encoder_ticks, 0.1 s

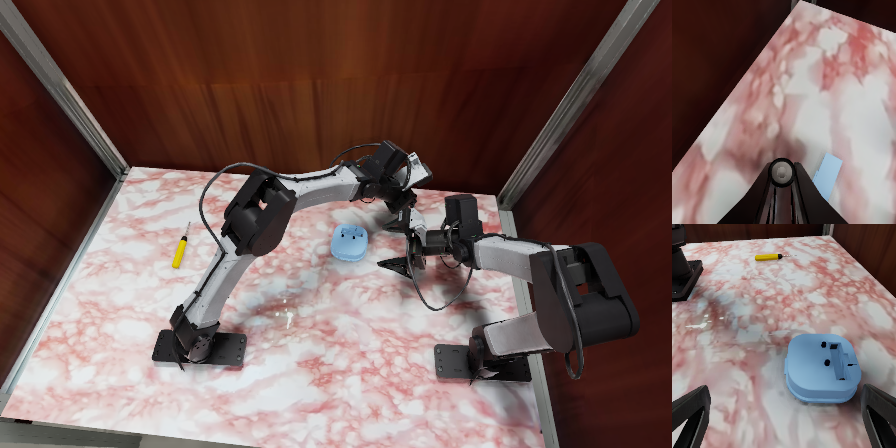R joints 15 80 27 6 -60 -41, 230 -97 115, 10 93 -36, 99 -12 -2, 97. L joints -47 135 107 -17 14 11, 391 -170 83, 29 -66 -69, -90 -43 3, 13. Camera -190 -4 849, 54 3 -84, 5 -100 0
2220,2958,2354,2122,1361,1578,97,1515,3585,3260,1855,2203,2174,13

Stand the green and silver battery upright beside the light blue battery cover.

2223,2950,2350,2123,1357,1583,98,1501,3630,3291,1858,2150,2141,0
